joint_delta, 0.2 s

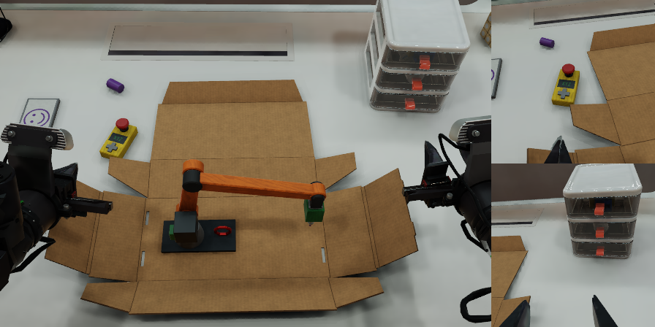R joints 3 75 32 29 -4 -2, 407 -274 168, 96 11 -26, 11 -99 1, 42. L joints -10 76 36 15 -1 1, 396 235 133, 88 -14 -45, -16 -99 -2, 0. Camera 11 -7 698, 58 0 -82, 0 -100 0

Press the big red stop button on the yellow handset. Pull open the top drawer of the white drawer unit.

R500644680397547518499 L505660701353507496500
